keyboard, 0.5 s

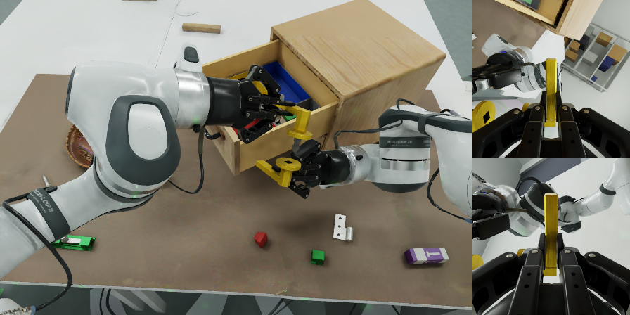R 83 531 334, -88 -35 -33, -13 83 -54, 13. L 90 415 398, 87 40 29, 18 -80 57, 13. Camera 862, 0 82 57, 100 0 0

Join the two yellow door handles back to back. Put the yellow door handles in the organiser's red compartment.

R> r1 x12 L> s1 x11
